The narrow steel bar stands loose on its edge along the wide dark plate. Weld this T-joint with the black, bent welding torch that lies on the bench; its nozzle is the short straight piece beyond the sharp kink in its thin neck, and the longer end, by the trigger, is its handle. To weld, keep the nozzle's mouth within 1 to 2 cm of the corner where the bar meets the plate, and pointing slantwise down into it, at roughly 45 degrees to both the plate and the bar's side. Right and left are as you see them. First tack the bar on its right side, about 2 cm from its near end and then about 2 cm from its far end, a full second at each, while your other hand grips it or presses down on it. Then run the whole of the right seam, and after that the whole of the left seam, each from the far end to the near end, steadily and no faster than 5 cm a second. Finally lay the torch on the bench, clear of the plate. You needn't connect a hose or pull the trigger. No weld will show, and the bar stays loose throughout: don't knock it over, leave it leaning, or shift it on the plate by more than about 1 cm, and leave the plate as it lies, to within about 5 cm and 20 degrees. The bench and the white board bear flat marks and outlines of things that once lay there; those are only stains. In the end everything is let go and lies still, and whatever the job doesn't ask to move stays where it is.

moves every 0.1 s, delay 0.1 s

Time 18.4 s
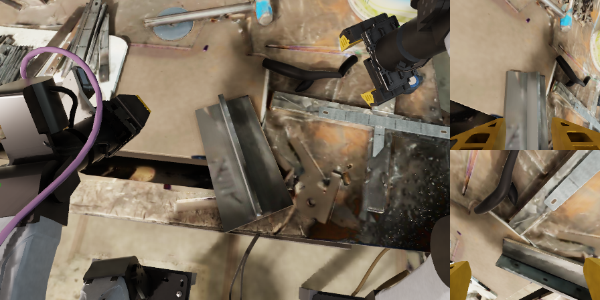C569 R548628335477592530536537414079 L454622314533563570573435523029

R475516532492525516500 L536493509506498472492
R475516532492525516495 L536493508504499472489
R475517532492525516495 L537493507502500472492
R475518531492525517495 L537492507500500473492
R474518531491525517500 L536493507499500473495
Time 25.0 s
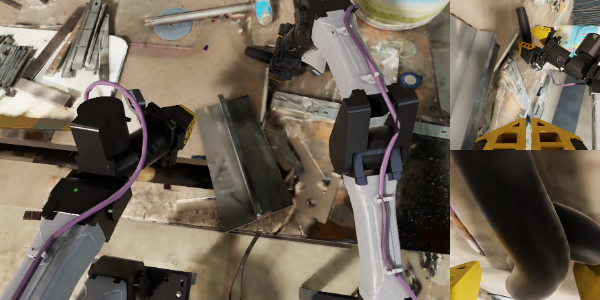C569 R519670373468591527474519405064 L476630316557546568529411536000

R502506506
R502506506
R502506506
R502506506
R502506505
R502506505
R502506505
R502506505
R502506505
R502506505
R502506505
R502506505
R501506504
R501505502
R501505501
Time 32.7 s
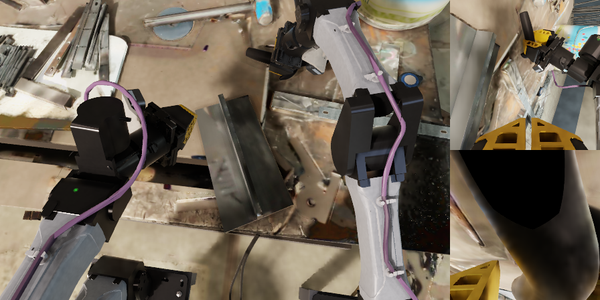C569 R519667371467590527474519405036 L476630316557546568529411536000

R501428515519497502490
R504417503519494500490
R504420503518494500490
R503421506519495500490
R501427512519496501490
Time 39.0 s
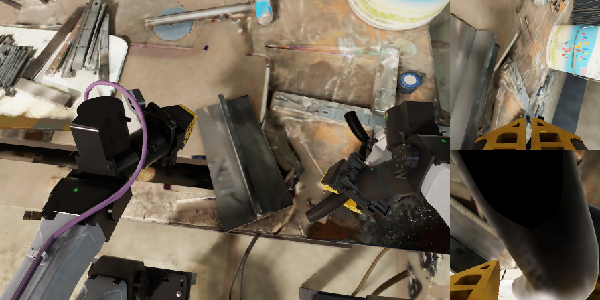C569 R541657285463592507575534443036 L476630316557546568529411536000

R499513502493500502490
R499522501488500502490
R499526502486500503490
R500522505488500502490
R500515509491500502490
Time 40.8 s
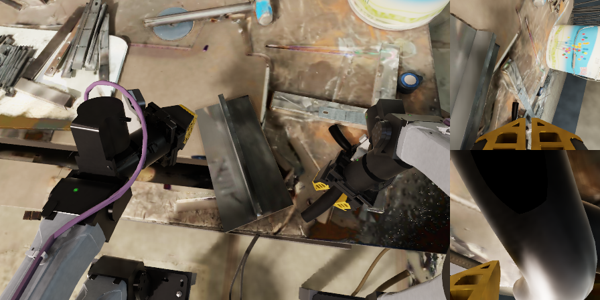C569 R540671287458590486573525437040 L476630316557546568529411536000

R502502495495500499500
R502502495495500499500
R502503495495500499500
R502503495495500499500
R502503495495500499523
R502502495495500499523
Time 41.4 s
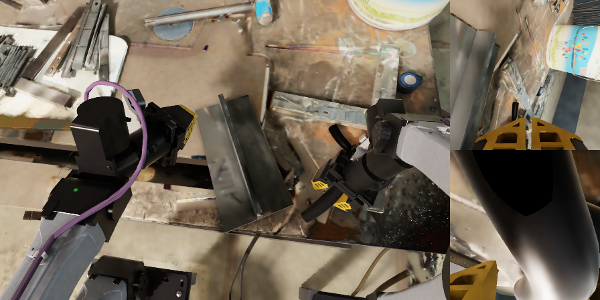C569 R540671287457589486573526437045 L476630316557546568529411536000

R503503495495500498512
R504504493495500497500
R504504493495500497500
R504504493495500497500
R504502493496500497500
R504500493497500497500
R504490493502500496500
R504479493508500496500
R504469492514500493506
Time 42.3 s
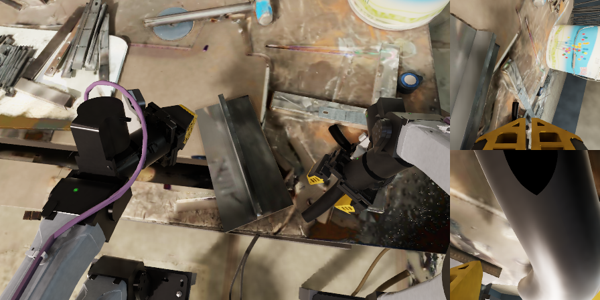C569 R539670288456589488573527437062 L476630316557546568529411536000

R505466491517500491506
R505473490517501487507
R505481490515502484500
R505491491514503481500
R507497495514506478500
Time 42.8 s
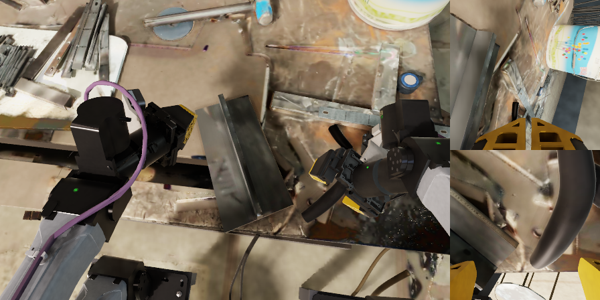C569 R538656287464592513577537448072 L476630316557546568529411536000

R509501497516509477500
R510501500518511478500
R512500503521514480500
R513498506524516481500
R514496508526518484500
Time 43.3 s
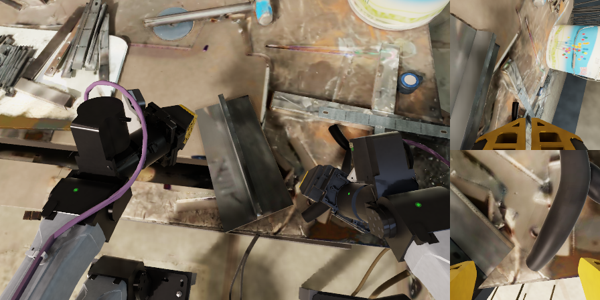C569 R536655283483593533583531455072 L476630316557546568529411536000

R514493510527519487500
R514491512529521491500
R513489512530521494500
R513488511531522498500
R513486512532523501500
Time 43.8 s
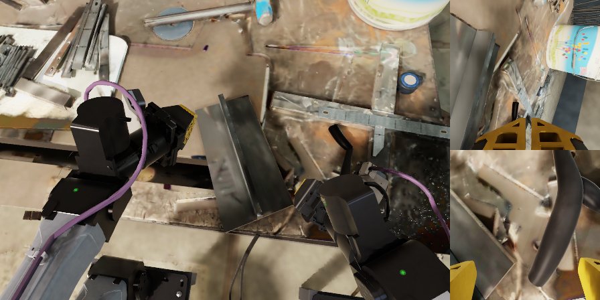C569 R535654282496581559582536456072 L476630316557546568529411536000

R512484512532523504500
R512482512532523506500
R512480511532524508500
R511479510532525510500
R512482509527525507500
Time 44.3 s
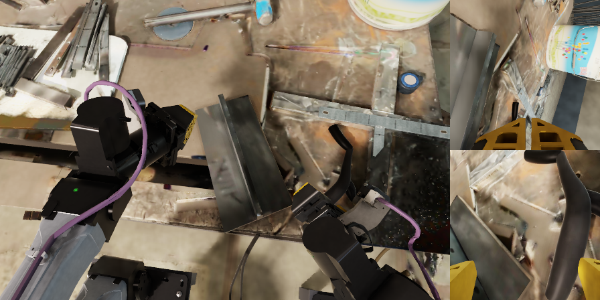C569 R534653282502559580574553459072 L476630316557546568529411536000

R515486508523524504500
R518493508515521500500
R519497507509517497500
R517498506506514496500
R515499505503511495500
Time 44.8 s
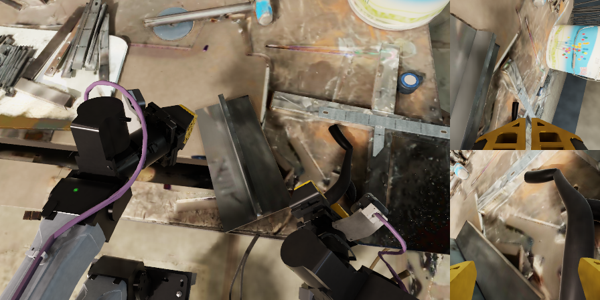C569 R535653284514549586568558455072 L476630316557546568529411536000

R513496506504510496500
R512494507503509496500
R510493507502508496500
R508490507503507498500
R506490506505506499500
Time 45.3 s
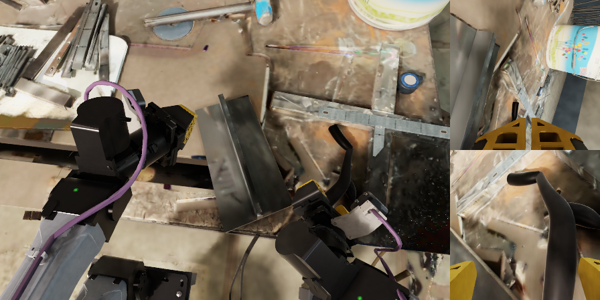C569 R537657284522553582569551449072 L476630316557546568529411536000

R505491504505505499500
R505491504505504499500
R504490504505504499500
R504490504505504499500
R504491504505504499500
R504490504505504499500
R504490504505504499500
R504490504505504499500
R504490504505504499500
R504490504505504499500
R504491504505504499500
R505492503504504499500
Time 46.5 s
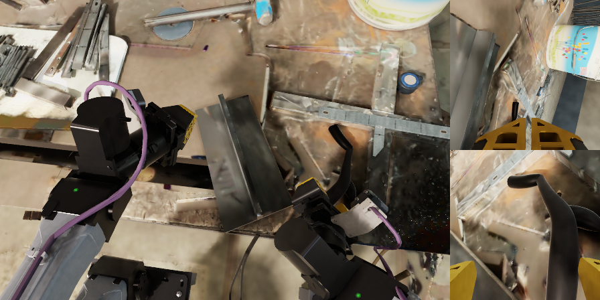C569 R538656285523553582569551448072 L476630316557546568529411536000

R504495502504504500500
R504495502503503500500
R504496501503503500500
R503496501503503500500
R503496501503503500500
R503496501503502500500
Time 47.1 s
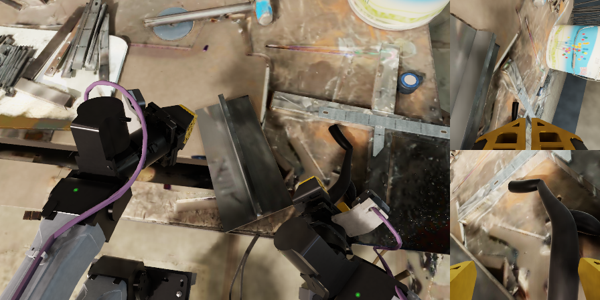C569 R538655285524551582568551448072 L476630316557546568529411536000

R503496501502502500500
R503497501502502500500
R503498501
R503497501
R502497501
R502497501
R503500502500503498500 L503502498500501500500
R504502502499503497500 L507503495499502500500
R506508504495505492500 L515508488498506500500
R507513505492506489500 L521513482497509500500
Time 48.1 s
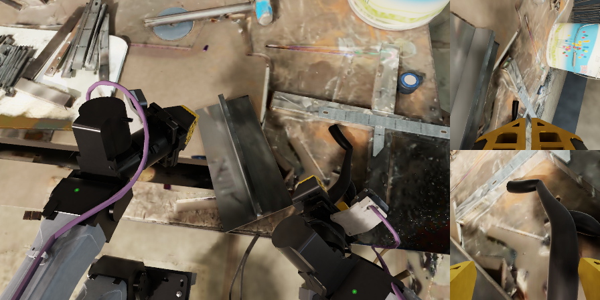C569 R538656286526552581569548446072 L477630315558546567530411535000

R508519508489507486500 L526518476495512501500
R510522508488507485500 L529519474495513501500
R511523508488508486500 L531520473494514502500
R510523509489507488500 L530522472493515503500
R509519507491506490496 L530523473492515504500
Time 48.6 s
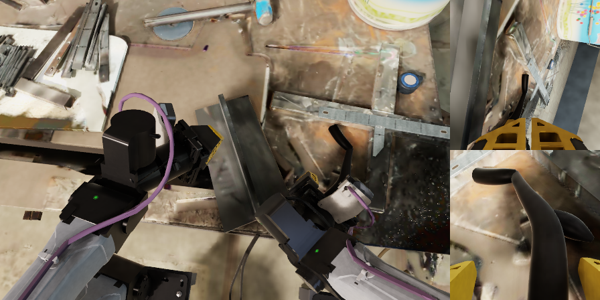C569 R541666289543560567572522434072 L489635306568550553537413533000

R508516505493505492500 L529526472491515505500
R505509502496503495489 L526528474490514506500
R505505500498502497491 L522528477490512506500
R505502498499501498481 L515529484489509507500
R505502498499501498485 L511528490489506507500
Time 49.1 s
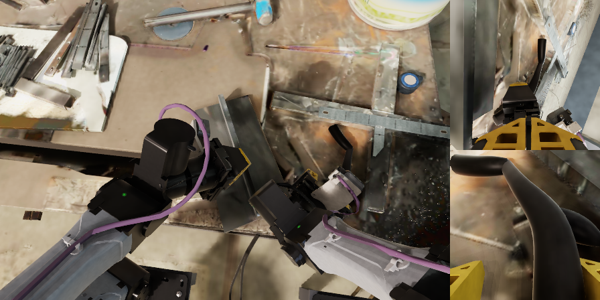C569 R542671291550562560570512429056 L500643296574558534548419533000

R505502497499501498466 L507525495490504506500
R504502497499501498473 L507520498492503506500
R504501497499501498470 L506512501494503504500
R504501498499501498470 L506506502496502503500
R503501498500500498464 L504501503
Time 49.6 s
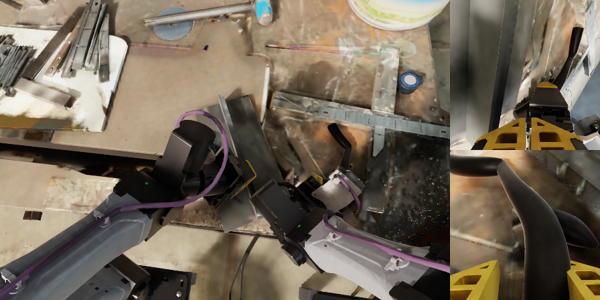C569 R542671291551562560569512429037 L502653294570567524555428541000

R503501498500500498464 L503499501
R503496498502501500464 L503498501
R504490497504501502490 L503498501
R504479498509500506490 L503498501
R504468498514500510490 L503499501
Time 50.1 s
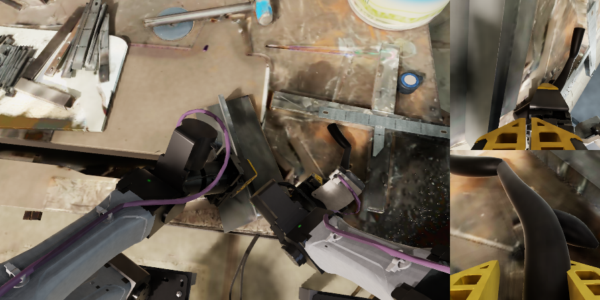C569 R542670291549563561569514429037 L503653294570567523556428541000

R506461496515499509490 L503499501
R507460495513497505490
R506465490506491499490
R506469485500485494490
R505473482496481490490
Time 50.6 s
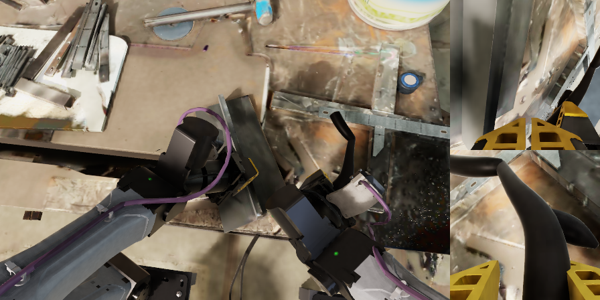C569 R541657290535561571569535437037 L503653295570567523556428541000

R503475481494478487490
R501477481493476485490 L499502498
R499476482493476485490 L499502498
R496472485494476486490 L499501498
R494466489495476487490
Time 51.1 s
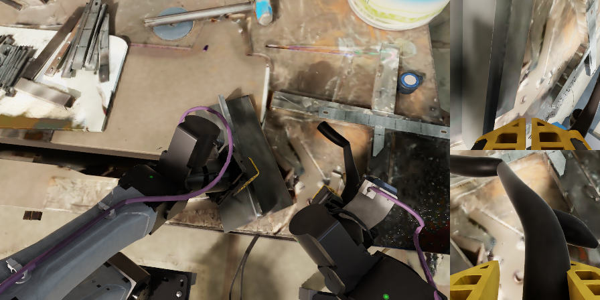C569 R542650281522565572587520455037 L503653295570568523557429541000

R494465490496477488490
R495466490496477488490
R497469489495478487490
R498471488494478487490
R499472488494478487490
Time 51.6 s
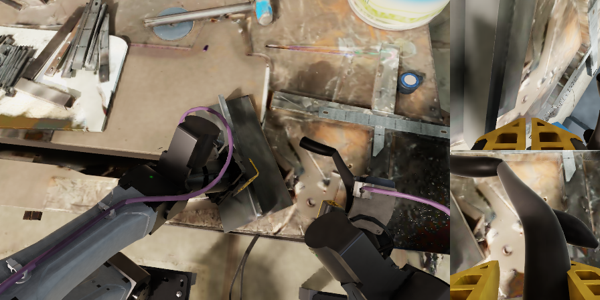C569 R541641275513572568598500481037 L503653294569568522557429541000

R499472488494478488490
R499473488493479488490
R500474489492480488490
R498478491492481489490 L500503500
R497483492490482488490 L500507500498500501500
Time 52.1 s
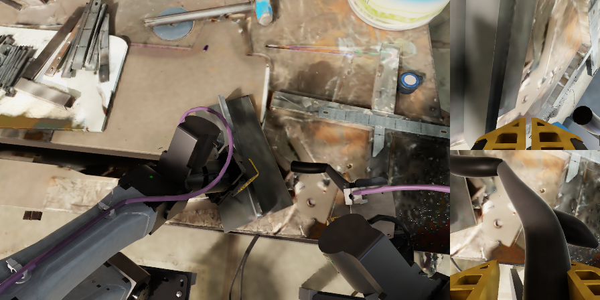C569 R541634269509580559598483508037 L503653294569569522557429541000

R494489494488483488490 L500511500496500502500
R492492496488484488490 L500514500495500503500
R492493499493488492490 L501510500497500502500
R492494500495490495490 L499508500497500501500
R492494500496491495490 L498508499
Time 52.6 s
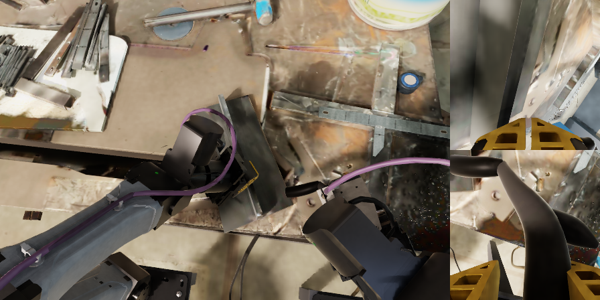C569 R540634266514588544591470530037 L503657294567571519559432544000

R492493501496492496490 L498510499497500501500
R492493502497493497490 L497510498497499501500
R494494502497494497490 L495511497497499501500
R496493501499495498490 L495509498497499501500
R497492501501496500490 L496509497
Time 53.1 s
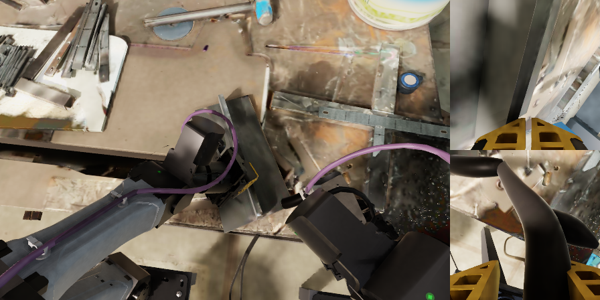C569 R538635266518591537586467539037 L503658294566573518560434545000

R498491501502497501490 L496508497
R498492502502498501490 L496507497
R498492502502499501490 L496507497
R498492502503499501490 L496507497
R498492502503499501490 L496507497
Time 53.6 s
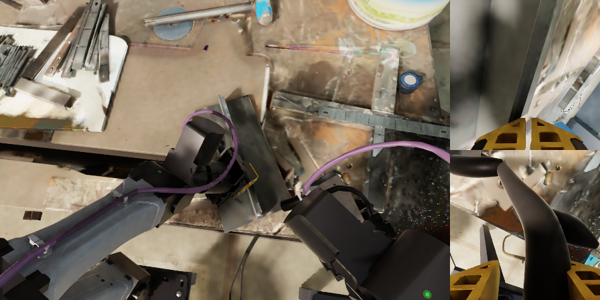C569 R538634265518591536585467541037 L503659294566573517560434545000

R498492502503499502490 L496507497
R499492502503499502490 L496507497
R499492502503499502490 L497506497
R499492502503500502490 L498505497
R499492502503500502490 L498505497
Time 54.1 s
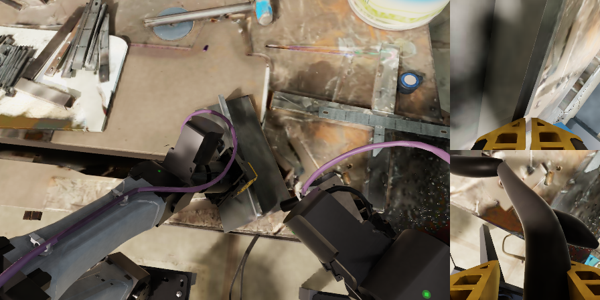C569 R538634265518591536584467542037 L502659294566573517560435546000

R499492502503500502490 L498505497
R499492502503500502490 L498505497
R499492502503500502490 L498505497
R499492502503500502490 L498505497
R499493502503500501490 L498505497
R500495501 L498505497
R500497501 L498505497
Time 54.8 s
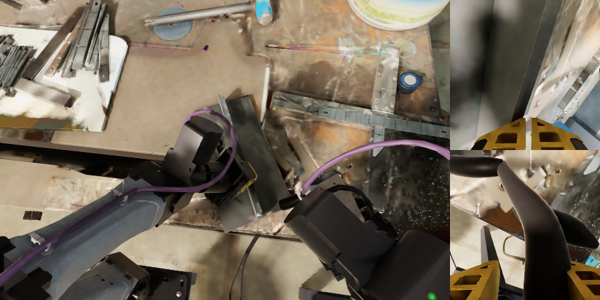C569 R537633266517591537585467542037 L502659294567572517559434546000

R501498501 L498505497
R500497501 L497505497
R500497501 L497505497
R500497501 L497505497
R500498501 L497505497
R500498501 L497505497
R501498501 L497505497
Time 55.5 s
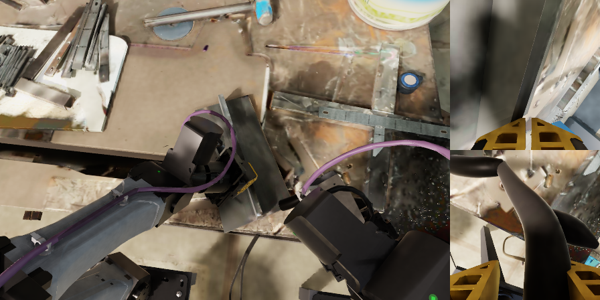C569 R537633266516591537585467542037 L503659294567572517559434546000

R501498502 L497505497
R501498502 L497505497
R497499504500500498490 L497505497
R494500507498500497490 L497505497
R486504512495499493490 L497505497
R482506514493498491490 L497505497
R485507512494498492490 L497505497
R488507510495499494490 L497505497
